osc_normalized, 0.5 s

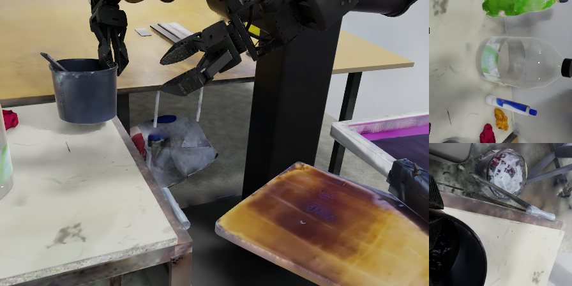R 283 -23 119, 7 67 -74, 96 17 24, 8. L 291 304 217, 78 -36 -52, -32 -93 15, 94. Camera 540 1064 524, -40 -79 -47, -91 42 6

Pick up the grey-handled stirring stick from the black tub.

[0.117, 0.160, -0.091, -0.021, 0.051, 0.108, 1.00, 0.438, -0.566, -0.263, -0.772, -0.064, -0.160, -0.34]
